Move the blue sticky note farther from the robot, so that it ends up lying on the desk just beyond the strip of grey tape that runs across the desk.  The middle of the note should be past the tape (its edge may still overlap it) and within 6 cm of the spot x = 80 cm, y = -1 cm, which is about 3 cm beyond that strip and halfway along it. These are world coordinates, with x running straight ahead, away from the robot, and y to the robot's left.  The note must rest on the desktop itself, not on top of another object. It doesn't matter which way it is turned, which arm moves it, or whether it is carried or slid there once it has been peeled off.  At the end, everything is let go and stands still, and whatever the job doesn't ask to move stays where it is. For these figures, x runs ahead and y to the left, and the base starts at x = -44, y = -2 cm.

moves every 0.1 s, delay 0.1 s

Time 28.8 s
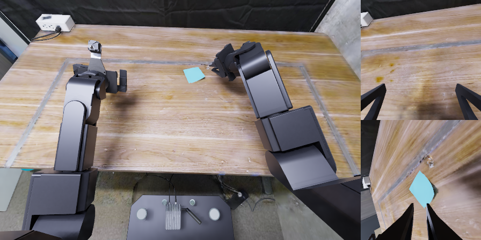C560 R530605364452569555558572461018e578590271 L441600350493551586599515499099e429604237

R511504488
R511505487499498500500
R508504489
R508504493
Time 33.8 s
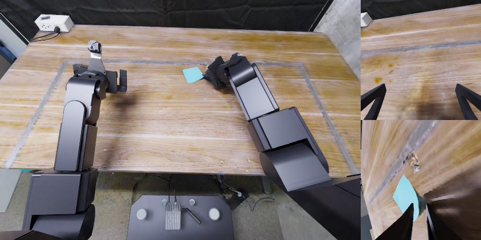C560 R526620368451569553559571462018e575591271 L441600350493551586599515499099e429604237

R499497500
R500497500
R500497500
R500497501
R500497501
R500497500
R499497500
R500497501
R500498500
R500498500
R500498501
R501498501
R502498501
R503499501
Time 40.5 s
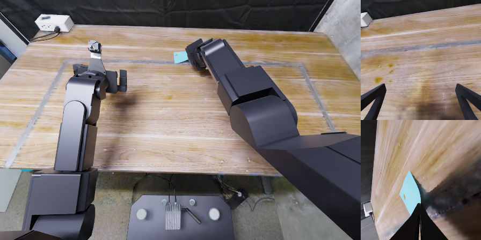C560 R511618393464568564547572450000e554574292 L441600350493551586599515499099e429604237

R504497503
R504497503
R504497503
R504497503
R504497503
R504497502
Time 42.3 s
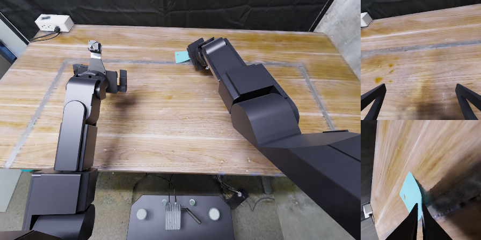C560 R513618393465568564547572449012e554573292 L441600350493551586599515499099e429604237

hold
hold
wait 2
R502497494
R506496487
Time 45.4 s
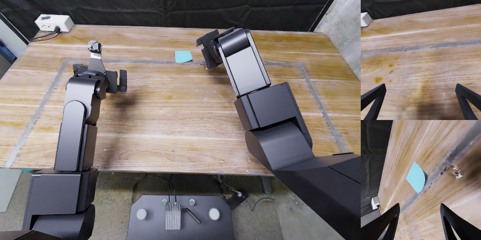C560 R521601378465568564546572449058e565584282 L441600350493551586599515499099e429604237

done
